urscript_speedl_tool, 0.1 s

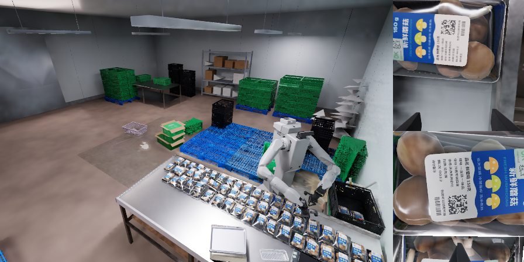R 1079 1583 1218, 41 90 -15, -49 8 -87, 0. L 1200 1583 1410, -31 95 5, 50 12 86, 53. Base. Camera 1727, 0 45 89, 100 0 0

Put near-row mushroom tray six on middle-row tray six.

speedl(in_tool([-0.141, -0.174, 0.010, 0.02, -0.15, 0.01]), a=5) # right
rq_move(255) # right
speedl(in_tool([0.070, 0.114, 0.019, -0.13, 0.07, -0.01]), a=5) # left
rq_move(101) # left
set_base([0.000, 0.000, 0.00])
